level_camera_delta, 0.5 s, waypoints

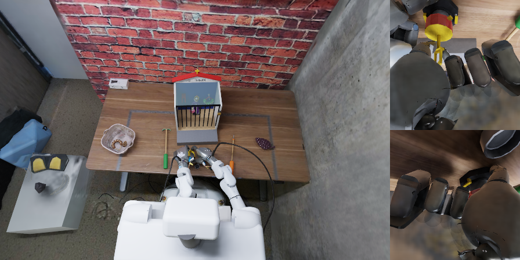R 12 1448 543, -60 80 4, -6 1 -100, 63, tips -27 -120 251, -26 -197 251, -3 -137 150, 18 -140 143, 34 -152 127. L -1 1375 549, 35 87 34, -67 -3 75, 9, tips -40 157 233, -41 173 233, -19 146 142, 0 151 132, 19 159 122. Camera 1457, 2 89 46, 100 -2 0

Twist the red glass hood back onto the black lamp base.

R500500500500500500491t500501500i500500500m500500500 L499516499500500500491t500500500i500500500r500500500
